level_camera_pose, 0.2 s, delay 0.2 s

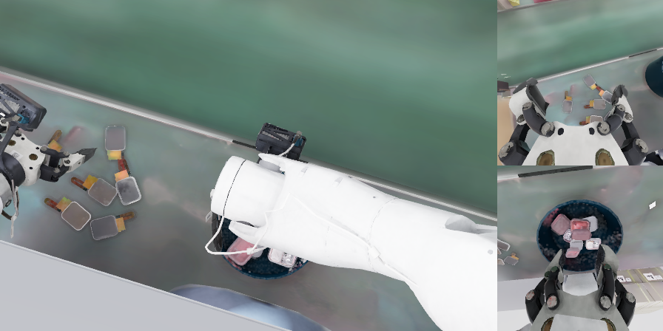R 32 1127 136, 9 100 4, 93 -7 -35, 59. L -292 1075 266, 43 59 68, 85 0 -53, 120. Camera 1225, 0 98 19, 100 0 0
R508782284509600504593493465059 L427769317543559568585500447120

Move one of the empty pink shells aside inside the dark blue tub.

R509784284510599505593493464058
